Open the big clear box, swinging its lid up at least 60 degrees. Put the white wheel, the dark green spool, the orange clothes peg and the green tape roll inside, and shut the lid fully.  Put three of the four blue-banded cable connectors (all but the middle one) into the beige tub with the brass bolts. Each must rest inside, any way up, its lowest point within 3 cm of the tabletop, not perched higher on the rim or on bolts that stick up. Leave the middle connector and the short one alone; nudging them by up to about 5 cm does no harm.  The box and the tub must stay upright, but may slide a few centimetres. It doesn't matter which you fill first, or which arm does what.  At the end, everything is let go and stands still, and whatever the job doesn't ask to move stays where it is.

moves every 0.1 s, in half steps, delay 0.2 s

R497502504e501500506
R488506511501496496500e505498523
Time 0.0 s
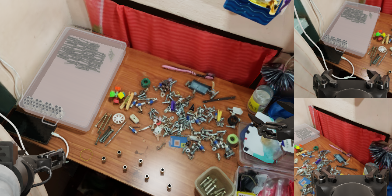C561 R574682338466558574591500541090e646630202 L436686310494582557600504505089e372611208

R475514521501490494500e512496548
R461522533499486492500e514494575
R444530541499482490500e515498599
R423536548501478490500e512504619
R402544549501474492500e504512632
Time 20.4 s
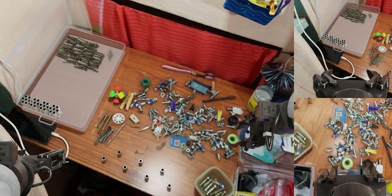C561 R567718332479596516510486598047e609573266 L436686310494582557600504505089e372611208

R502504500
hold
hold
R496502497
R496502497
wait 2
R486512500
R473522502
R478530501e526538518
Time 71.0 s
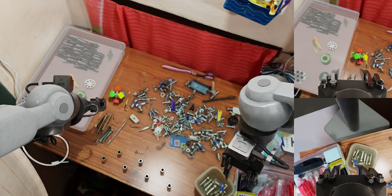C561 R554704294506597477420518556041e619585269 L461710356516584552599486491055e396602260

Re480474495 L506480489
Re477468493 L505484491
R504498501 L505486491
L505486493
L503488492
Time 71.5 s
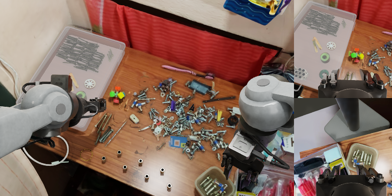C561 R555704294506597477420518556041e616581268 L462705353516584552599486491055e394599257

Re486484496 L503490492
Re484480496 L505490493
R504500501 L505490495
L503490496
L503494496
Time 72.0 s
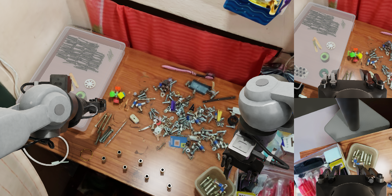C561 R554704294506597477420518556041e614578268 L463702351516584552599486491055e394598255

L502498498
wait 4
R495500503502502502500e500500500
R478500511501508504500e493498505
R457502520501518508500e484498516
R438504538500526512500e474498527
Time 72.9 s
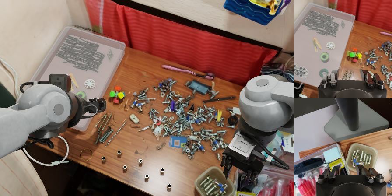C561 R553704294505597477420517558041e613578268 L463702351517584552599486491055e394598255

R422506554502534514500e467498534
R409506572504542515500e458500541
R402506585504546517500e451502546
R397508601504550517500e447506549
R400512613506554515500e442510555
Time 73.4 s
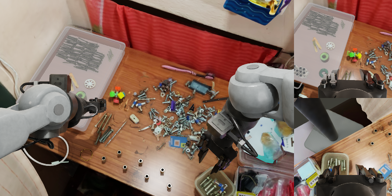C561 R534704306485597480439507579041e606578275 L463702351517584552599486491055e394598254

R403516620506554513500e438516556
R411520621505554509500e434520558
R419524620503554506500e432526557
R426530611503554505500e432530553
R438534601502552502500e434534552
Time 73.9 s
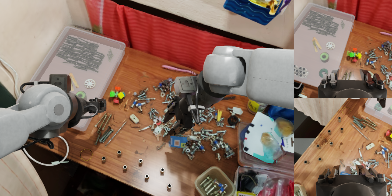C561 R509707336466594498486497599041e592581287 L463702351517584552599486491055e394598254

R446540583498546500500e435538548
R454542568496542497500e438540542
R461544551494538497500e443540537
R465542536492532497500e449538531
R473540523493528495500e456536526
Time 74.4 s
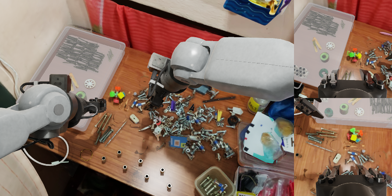C561 R496715359468594513530497595041e577589298 L463702351517584552599486491055e394598254

R476532513493522495500e463530519
R481526505494514497500e474522515
R489516505496508499500e485514508
R496508499e494508503
hold
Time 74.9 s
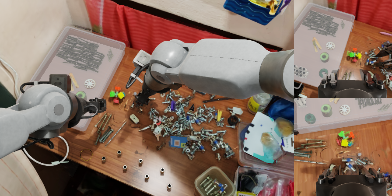C561 R491722364474595514549501587041e568595304 L463702351517584552599486491055e394598254

hold
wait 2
R489512507
R478522511
R481526507e463510507
R487524504e467504504
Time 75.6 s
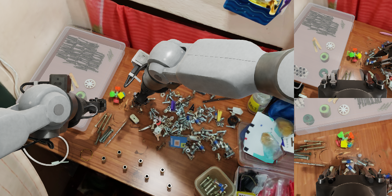C561 R490724365474596514550501587041e566597304 L463702351517584552599486491055e394598254

R499520506
R497516504
R500512502
R500508502
R502504502502500498460
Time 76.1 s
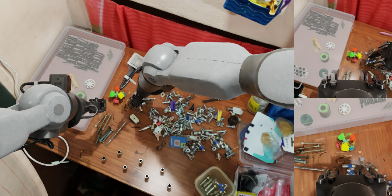C561 R487729366474596513550502587041e561599306 L463702351517584552599486491055e394598254

R502502502502500498460e492494497
R500500500500500500467
R502500498500500500467
R502500500500500500467
R502484500
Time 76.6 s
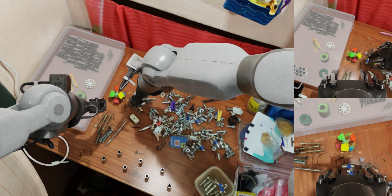C561 R487729366474596514550501587034e560599305 L463702351517584552599486491055e394598254

R504468501
R516440484
R529422466
R529434468
R524454475e515448468
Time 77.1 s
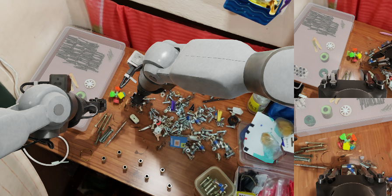C561 R489722363475596513550501587034e562594303 L463702351517584552599486491055e394598254

R516480486e499468480
R510492497
hold
hold
hold
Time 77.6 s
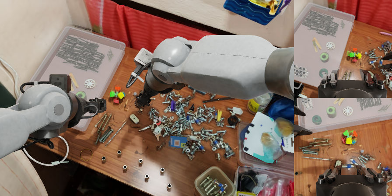C561 R493715359474596514550501587034e566585298 L463702351517584552599486491055e394598254

hold
R508500487498496498490e501494496
R529506447495486489490e502478484
R564512398491474481490e506460471
R599514354484464472490e508444457
R630508328478462467490e512436445
R650500317477464465490e513434437
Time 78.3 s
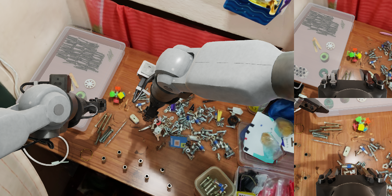C561 R501717344482598505538502593034e567580294 L463702351517584552599486491055e394598254

R662492318477466465490e513436433
R651484337476472466490e513446437
R621480371481480473490e511460449
R573486423490488485490e507474467
R533492468495496493490e502488484
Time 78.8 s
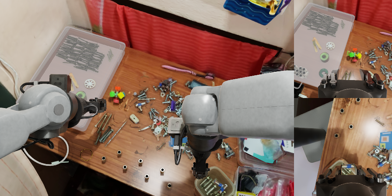C561 R537716301513598484511515598034e569566280 L463702351517584552599486491055e394598255

R509498493
hold
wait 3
R502508502
R500516502
R498530500e466508515
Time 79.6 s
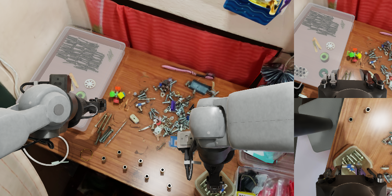C561 R543715294518596481509518598034e569564277 L463702351517584552599486491055e394598255

R496540499e461514521
R504534501
R500528498
R498516498500500502514
R498506498500500502512
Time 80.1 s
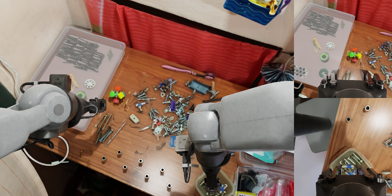C561 R543722295518596481509518598034e564566281 L463702351517584552599486491055e394598255

R500500498500500500510
hold
hold
hold
hold
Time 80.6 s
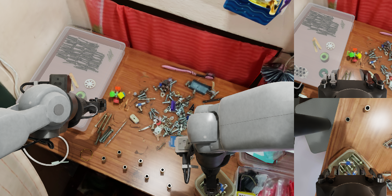C561 R543723295518597481509517598044e564567282 L463702351517584552599486491055e394598255

R498488498
R498476498
R498450500500500500506
R500428502500500500506
R497416508
R497414508e505452422
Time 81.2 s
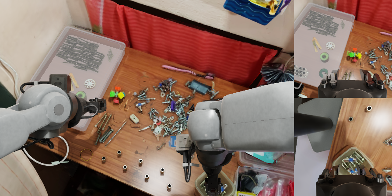C561 R543716294519596480509519598047e565563277 L463702351517584552599486491055e394598255

R497436508e497464437
R502458512
R501480508
R499494506
hold
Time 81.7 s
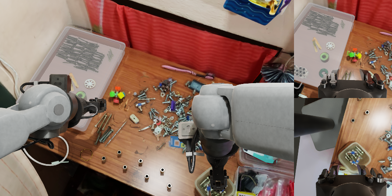C561 R543701294518596480509518598050e566555264 L463702351517584552599486491055e394598255

hold
hold
hold
hold
hold
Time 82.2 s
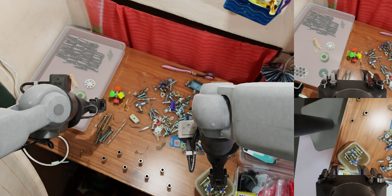C561 R543701294518596481509518598050e567555263 L463702351517584552599486491055e394598255

hold
hold
hold
hold
hold
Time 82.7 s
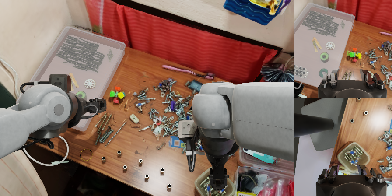C561 R543701294518596481509518598050e567555263 L463702351517584552599486491055e394598255

hold
hold
hold
hold
hold
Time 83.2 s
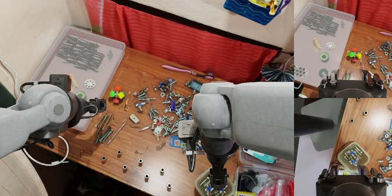C561 R543701295518596481509518598050e567555263 L463702351517584552599486491055e394598255

done
